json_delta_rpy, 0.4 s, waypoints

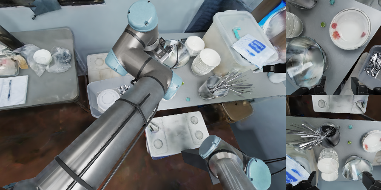R 364 -458 421, 47 0 -89, 1 100 1, 88. L 594 -115 230, 22 -34 -91, -43 81 -41, 50. Camera 243 81 733, 31 -19 -93, -22 -97 12

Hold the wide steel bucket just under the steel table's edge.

{"left": {"position": {"x": 30.0, "y": -73.6, "z": -56.0}, "rotation": {"roll": -1.9, "pitch": 1.0, "yaw": 1.4}}}
